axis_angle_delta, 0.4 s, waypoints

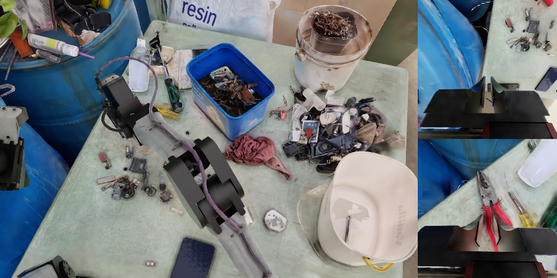R 445 197 20, 53 48 -70, 69 -72 3, 27. L 190 327 181, 42 0 -91, 0 -100 0, 13. Camera -25 -88 815, 49 5 -87, 11 -99 0

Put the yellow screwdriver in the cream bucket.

right position: 1.4 -1.6 6.6; rotation: -0.24 -0.04 0.97 4.8; gripper: 3.7
left position: 0.0 0.0 0.0; gripper: 1.3
